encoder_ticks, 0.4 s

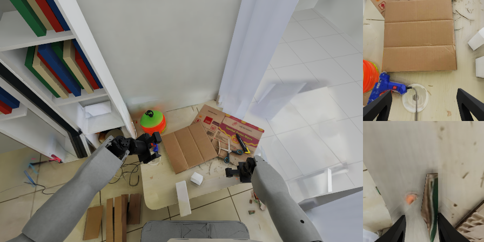R joints 5 -16 14 74 72 -7 65, 394 -259 13, 0 0 -100, 100 3 0, 35. L joints -2 40 -25 -97 -5 24 46, 468 182 216, 27 -55 -79, -93 -37 -7, 72. Torso joints -545. Base. Camera 161 60 990, 51 1 -86, 0 -100 0
2107,1865,2208,2890,2863,1966,2789,35,2024,2500,1759,942,1995,2321,2576,72,-545,0,0,2048

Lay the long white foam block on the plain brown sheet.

2104,1870,2209,2881,2865,1967,2785,9,2120,2551,1607,953,1889,2191,2721,73,-545,0,0,2048
